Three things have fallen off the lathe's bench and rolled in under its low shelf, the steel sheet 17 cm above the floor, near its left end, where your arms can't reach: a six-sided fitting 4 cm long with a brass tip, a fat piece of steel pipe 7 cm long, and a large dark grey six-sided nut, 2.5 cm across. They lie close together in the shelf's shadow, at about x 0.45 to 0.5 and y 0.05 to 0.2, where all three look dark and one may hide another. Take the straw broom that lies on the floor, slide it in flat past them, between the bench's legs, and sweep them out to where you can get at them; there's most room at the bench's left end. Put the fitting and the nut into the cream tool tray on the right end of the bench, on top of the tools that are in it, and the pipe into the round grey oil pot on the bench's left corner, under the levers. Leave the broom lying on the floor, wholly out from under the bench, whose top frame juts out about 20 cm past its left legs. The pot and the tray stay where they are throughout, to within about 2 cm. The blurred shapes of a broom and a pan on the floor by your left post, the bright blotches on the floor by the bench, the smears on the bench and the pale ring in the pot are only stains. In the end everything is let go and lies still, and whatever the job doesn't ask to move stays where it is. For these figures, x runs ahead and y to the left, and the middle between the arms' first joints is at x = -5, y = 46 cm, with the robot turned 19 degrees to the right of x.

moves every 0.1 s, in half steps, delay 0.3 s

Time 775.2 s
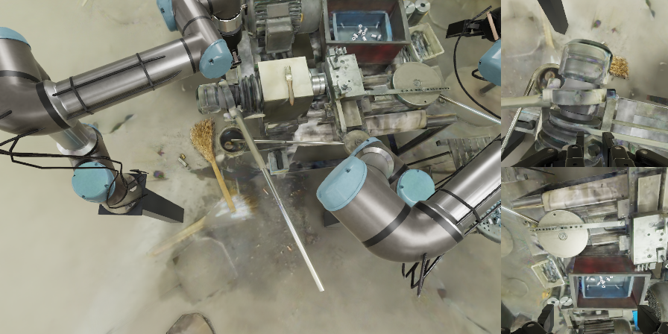C575 R640667385503586551400501504088 L487706391499600500470500595022

L579598498499512498490
L545572499499506498490
L524548501
L511528500
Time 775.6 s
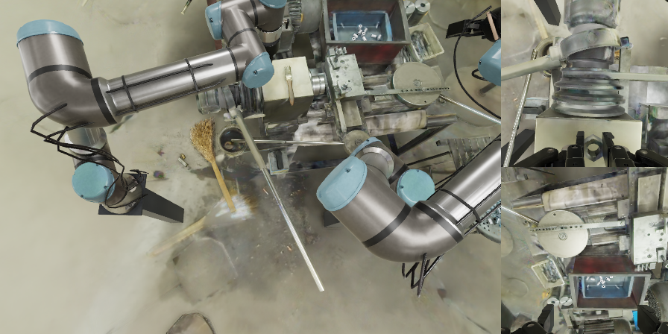C575 R640667385503586551400501504088 L511715389499600500484500599022

L506516500
L504508498
L502504499
hold
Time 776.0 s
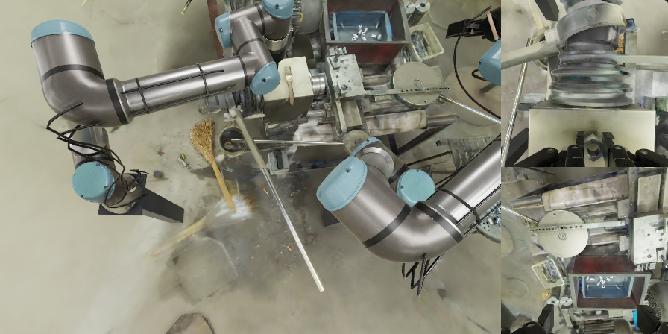C575 R640667385503586551400501504088 L515722389500600500486500599022

hold
hold
hold
R500500500500500500461 L500500500500500500538
